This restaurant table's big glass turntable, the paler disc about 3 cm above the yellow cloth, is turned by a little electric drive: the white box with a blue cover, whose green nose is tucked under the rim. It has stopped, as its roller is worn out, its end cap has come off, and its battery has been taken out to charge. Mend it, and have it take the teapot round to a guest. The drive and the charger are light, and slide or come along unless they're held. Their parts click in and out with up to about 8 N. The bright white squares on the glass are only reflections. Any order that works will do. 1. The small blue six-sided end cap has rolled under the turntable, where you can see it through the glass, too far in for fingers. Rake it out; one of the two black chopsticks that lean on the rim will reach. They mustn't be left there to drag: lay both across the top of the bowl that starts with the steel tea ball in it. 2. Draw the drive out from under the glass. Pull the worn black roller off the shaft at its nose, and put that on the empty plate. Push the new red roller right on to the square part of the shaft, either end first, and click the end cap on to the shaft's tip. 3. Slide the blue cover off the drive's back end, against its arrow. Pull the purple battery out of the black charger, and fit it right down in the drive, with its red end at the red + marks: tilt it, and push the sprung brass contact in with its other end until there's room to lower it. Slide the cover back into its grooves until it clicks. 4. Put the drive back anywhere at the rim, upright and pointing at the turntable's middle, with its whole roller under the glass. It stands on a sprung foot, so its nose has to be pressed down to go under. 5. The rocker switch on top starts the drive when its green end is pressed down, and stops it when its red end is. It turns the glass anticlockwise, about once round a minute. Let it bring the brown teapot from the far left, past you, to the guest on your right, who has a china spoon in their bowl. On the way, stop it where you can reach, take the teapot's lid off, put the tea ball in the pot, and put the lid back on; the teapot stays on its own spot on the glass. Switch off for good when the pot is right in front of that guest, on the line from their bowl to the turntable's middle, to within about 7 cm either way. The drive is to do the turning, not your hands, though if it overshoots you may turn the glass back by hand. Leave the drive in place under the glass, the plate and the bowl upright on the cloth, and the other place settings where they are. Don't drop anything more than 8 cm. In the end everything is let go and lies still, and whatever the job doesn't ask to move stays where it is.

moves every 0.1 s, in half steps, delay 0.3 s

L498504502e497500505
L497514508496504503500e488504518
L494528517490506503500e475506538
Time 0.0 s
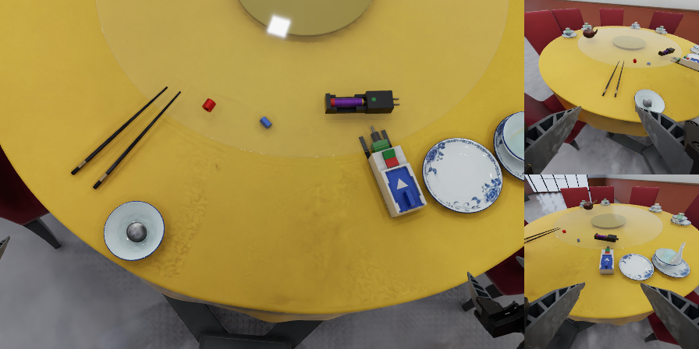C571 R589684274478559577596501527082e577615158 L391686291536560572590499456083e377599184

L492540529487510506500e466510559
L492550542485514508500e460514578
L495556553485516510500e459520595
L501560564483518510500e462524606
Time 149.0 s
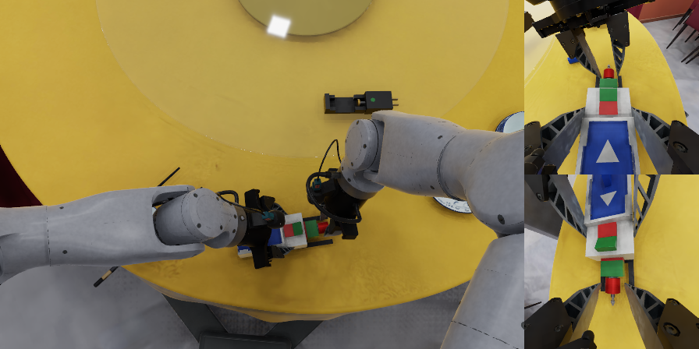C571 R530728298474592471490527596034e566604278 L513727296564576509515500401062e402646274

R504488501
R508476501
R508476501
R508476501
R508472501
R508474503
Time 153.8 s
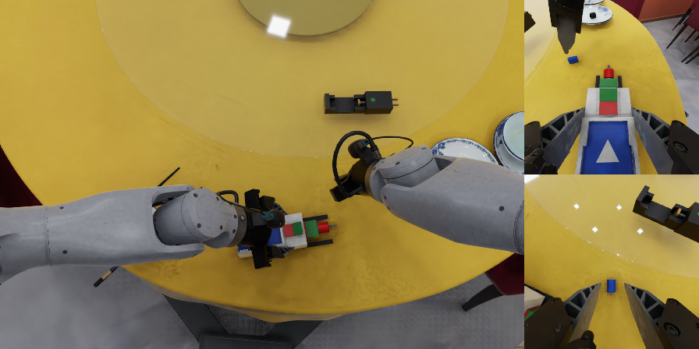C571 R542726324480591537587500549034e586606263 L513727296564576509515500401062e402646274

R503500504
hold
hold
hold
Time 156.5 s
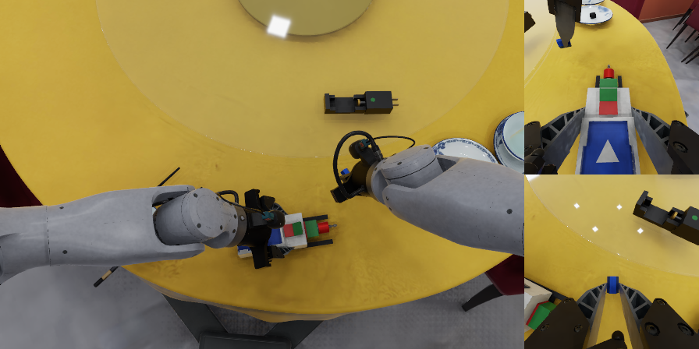C571 R542722323480591536587500549016e588603261 L513727296564576509515500401062e402646274

R474490504510460503490e498498502
R471490496508452503490e498498502
R475496483508448501490e496498503
R482500470506442497490e497498505
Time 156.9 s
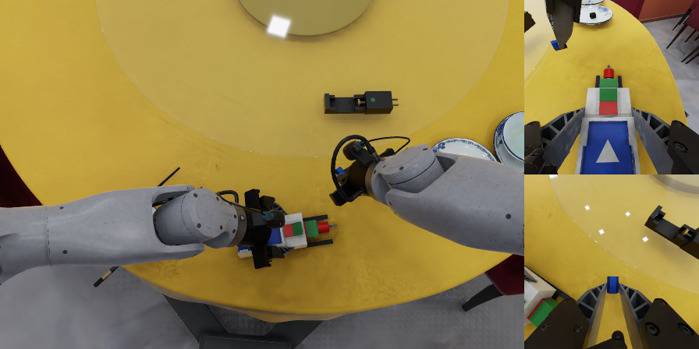C571 R538720324472589537577498564016e588603261 L513727296564576509515500401062e402646274

R492506455501440494490e497496505
R503508447497440492490e497496505
R516514441494442489490e496498503
R530514443492446487490e496498503
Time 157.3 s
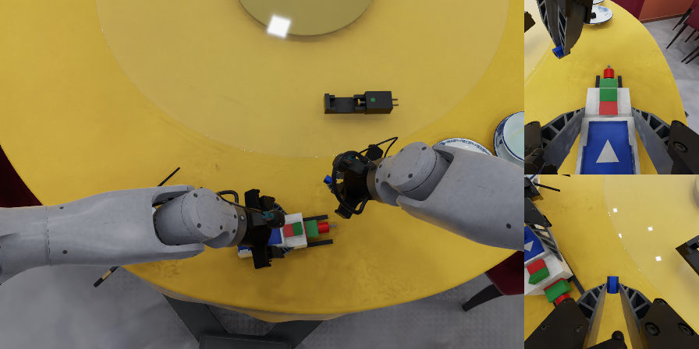C571 R533720318459587526545495589016e587603261 L513727296564576509515500401062e402646274

R537514446492452487490e496498503
R538512456492460487490e498498502
R534508465492470489490e498498502
R522504481497482492490e498498502
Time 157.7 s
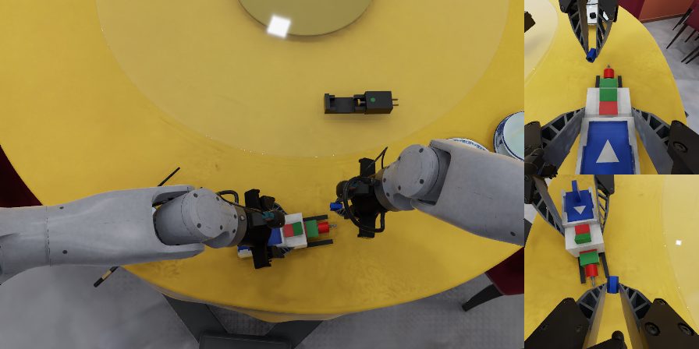C571 R537722306459591505505497600016e587602262 L513727296564576509515500401062e402646274

R509502495499494496490e498500500
hold
hold
hold
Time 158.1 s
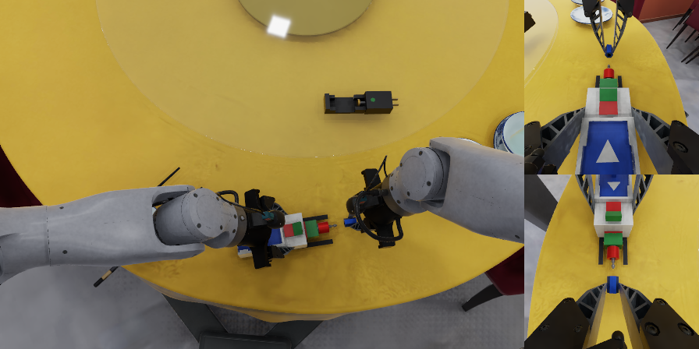C571 R543724300465594495487501599016e587602262 L513727296564576509515500401062e402646274

hold
R498508498
R496516499
R494518501502500498490
R494514503
R492508499
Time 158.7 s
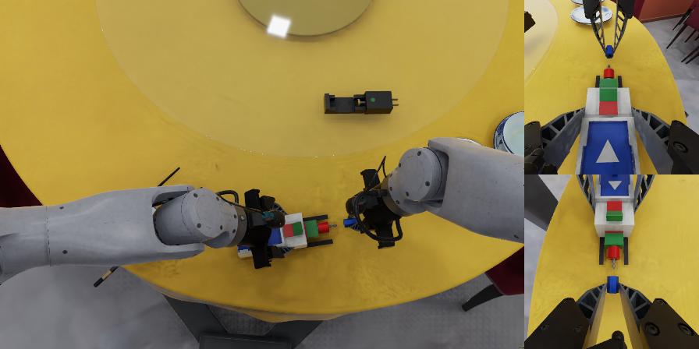C571 R542725299466594494487501599016e586602262 L513727296564576509515500401062e402646274

R492506499
R490504499
R488502500
R488502500
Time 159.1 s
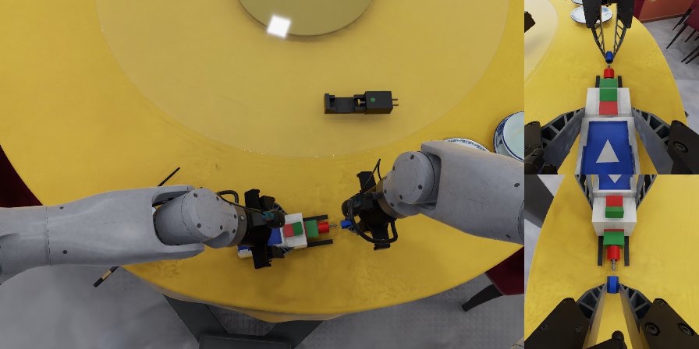C571 R541727299467594495487501599016e585603263 L513727296564576509515500401062e402646274

R488502500
R492502499
R494500499
hold
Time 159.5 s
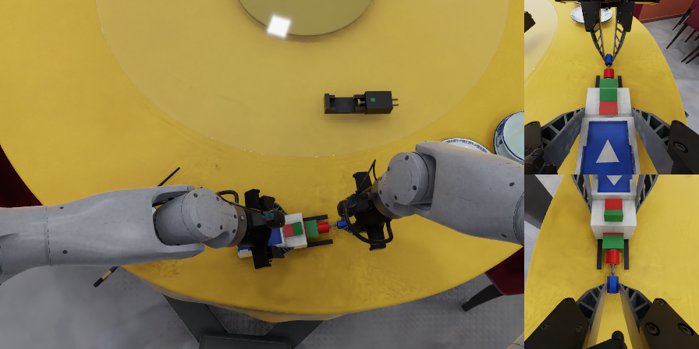C571 R540727299467594495487501599016e585604264 L513727296564576509515500401062e402646274

R494500501
R492500501
R490500499
R490500497
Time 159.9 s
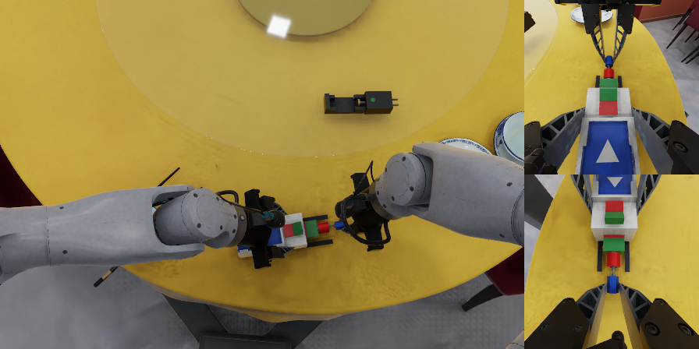C571 R539727299467594495487501599016e584604264 L513727296564576509515500401062e402646274

R492500499
R492502499
R490502499
R488500500
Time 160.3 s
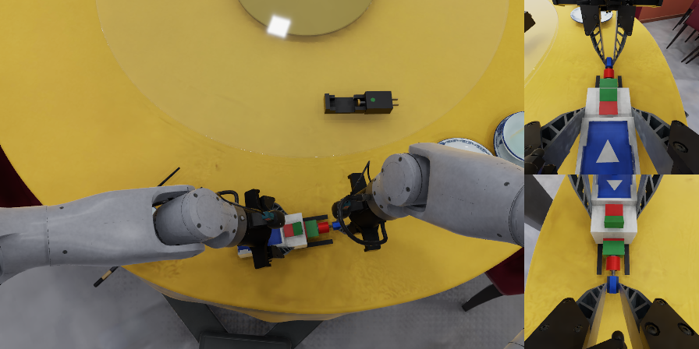C571 R537727299467594495487501599016e584604265 L513727296564576509515500401062e402646274

R488500498
R490500497
R494502499
hold
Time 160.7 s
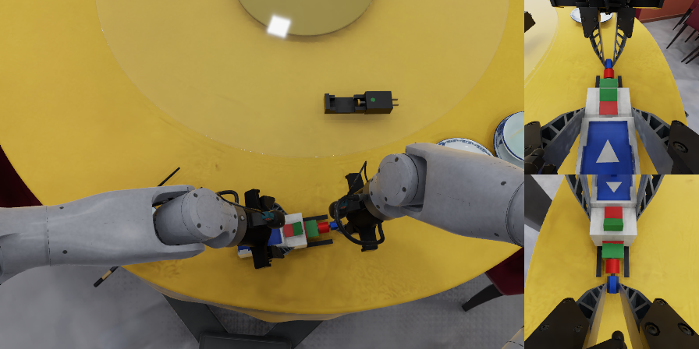C571 R536728299467594495487501599016e584604265 L513727296564576509515500401062e402646274

hold
hold
R498500500500500500515
R498500500500500500515
R498500500500500500512
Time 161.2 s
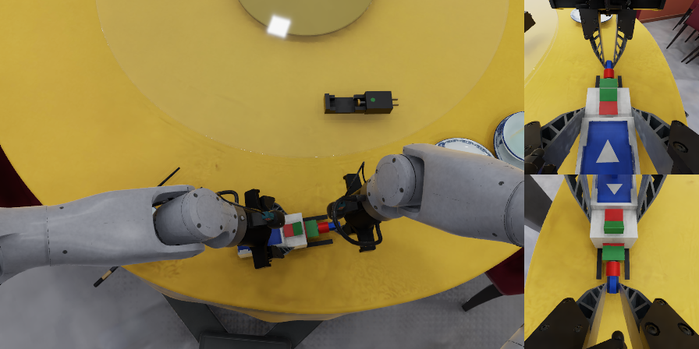C571 R535728299467594495487501599016e583604265 L513727296564576509515500401062e402646274

hold
hold
hold
hold
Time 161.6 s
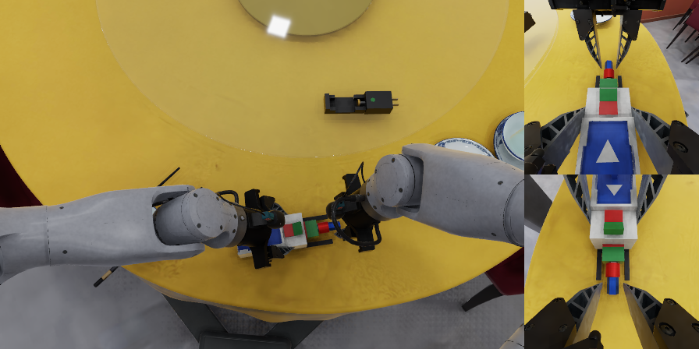C571 R535728299467594495487501599030e583604265 L513727296564576509515500401062e402646274

R504488499
R506476501
R508476503
R510476503
R512474500
R510476503
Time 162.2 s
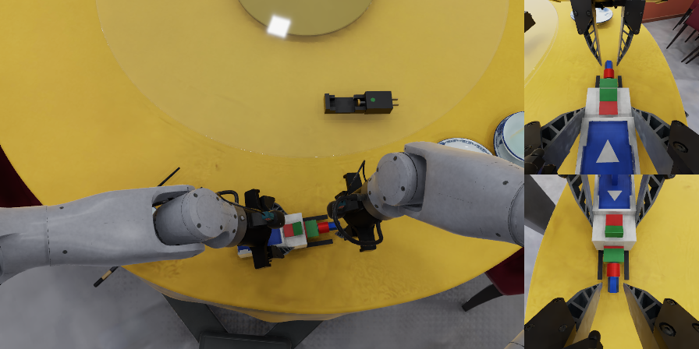C571 R535725299467594495487501599030e584603265 L513727296564576509515500401062e402646274

R508476503
R510472501
R508476501
R508476503
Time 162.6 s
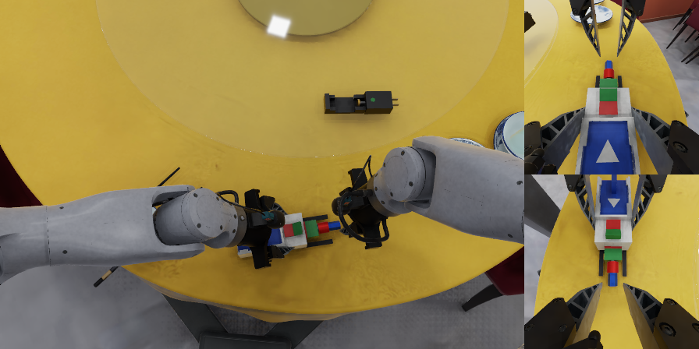C571 R537721299467594495487501599030e586600262 L513727296564576509515500401062e402646274

R510474501
R510476503
R506488501
R504496499
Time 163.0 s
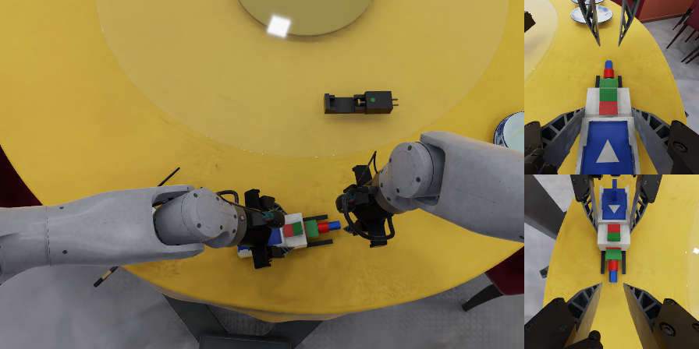C571 R538716299467594495487501599030e587597260 L513727296564576509515500401062e402646274

hold
hold
hold
R502500500500500500470 L500496500
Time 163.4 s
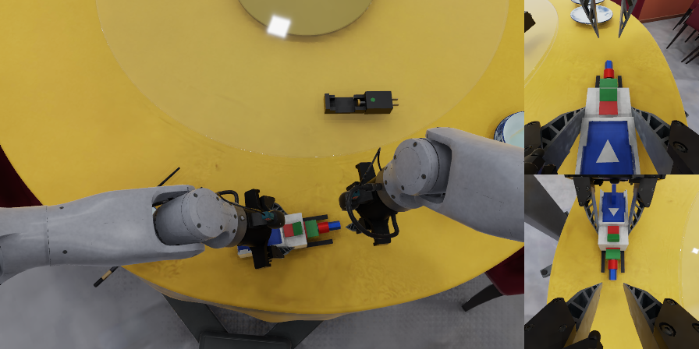C571 R538714299467594495487501599030e588595259 L513727296564576509515500401062e402646274

R502500500500500500470 L500490500
R502500500500500500483 L497484505500490500490
L493480509500484500490
L491482507500476498490
L489488510500468498490
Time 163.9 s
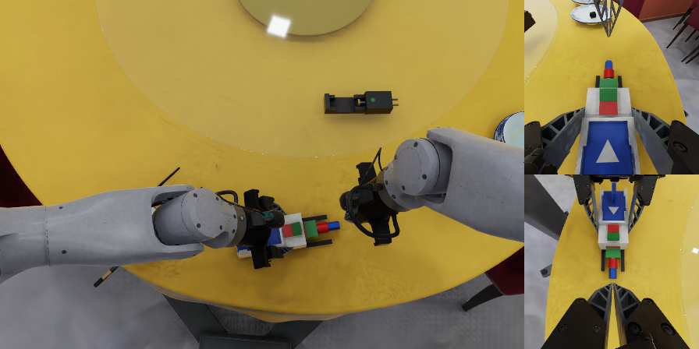C571 R539714299467594495487501599000e588595259 L512726297563577510516500401062e401646274

L487492508498464498490
L487492508498464498490
L485492510500464498490
L487494508500464498490
